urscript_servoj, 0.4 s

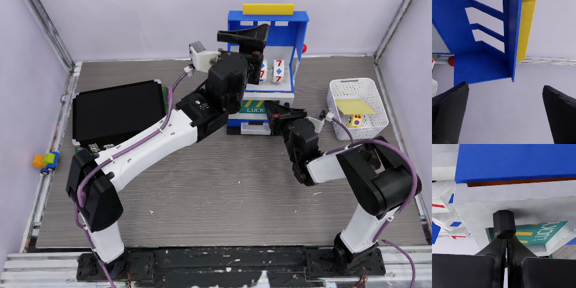R joints 24 99 31 61 17 92, 421 -130 160, 99 13 -11, -11 -1 -99, 0. L joints -50 102 95 2 -37 -92, 414 -77 403, 97 -22 -7, 6 -2 100, 85. Camera -168 15 970, 49 1 -87, -1 -100 -2
servoj([0.4195, 1.7279, 0.5450, 1.0676, 0.2964, 1.6025]) # right
rq_move(255) # right
servoj([-0.8797, 1.7851, 1.6664, 0.0436, -0.6511, -1.6039]) # left
rq_move(11) # left

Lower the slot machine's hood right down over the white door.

servoj([0.4184, 1.7317, 0.5505, 1.0861, 0.2947, 1.5971]) # right
servoj([-0.8346, 1.8514, 1.7451, 0.0333, -0.5922, -1.5985]) # left
rq_move(8) # left
